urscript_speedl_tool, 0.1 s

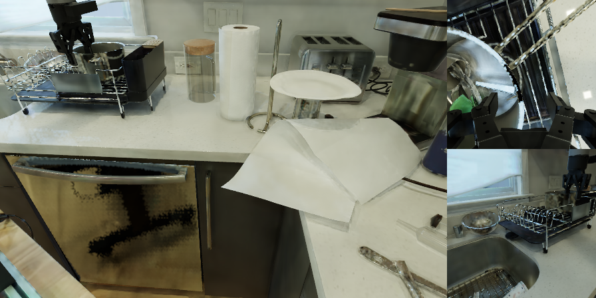R -448 237 852, 2 100 6, -35 6 -93, 58. Camera 423, 0 57 82, 100 0 0

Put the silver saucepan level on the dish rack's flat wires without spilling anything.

speedl(in_tool([0.027, 0.070, -0.193, 0.03, -0.03, 0.01]), a=5)
rq_move(0)
